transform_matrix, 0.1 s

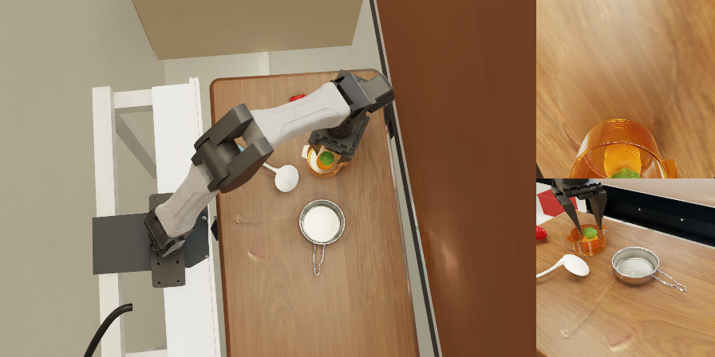R 355 145 53, 2 1 -100, 87 -49 2, 45. Camera 200 -189 1298, 2 23 -97, 100 -8 0
matrix: 0.493 0.870 0.025 0.355 0.870 -0.493 0.007 0.145 0.019 0.018 -1.000 0.053; gripper: 0.045

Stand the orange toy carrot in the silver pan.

matrix: 0.493 0.870 -0.015 0.352 0.870 -0.493 -0.007 0.145 -0.013 -0.010 -1.000 0.038; gripper: 0.046
